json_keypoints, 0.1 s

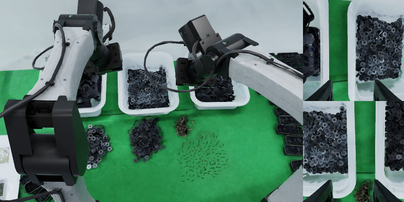R 366 -47 156, 44 17 -88, -2 -98 -19, 45. L 410 164 164, 33 -18 -93, 2 -98 19, 46. Camera -74 84 751, 53 -4 -85, -8 -100 0
{"right": {"points": [312.8, -66.5, 262.2, 366.0, -14.6, 162.5, 365.0, -78.7, 149.9]}, "left": {"points": [370.6, 185.6, 274.8, 411.0, 132.1, 170.0, 409.7, 196.6, 157.2]}}

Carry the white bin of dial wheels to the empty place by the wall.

{"right": {"points": [313.3, -67.5, 265.0, 365.8, -13.0, 166.1, 365.3, -77.9, 152.3]}, "left": {"points": [371.3, 185.2, 274.4, 411.0, 131.0, 169.6, 409.8, 195.6, 156.5]}}
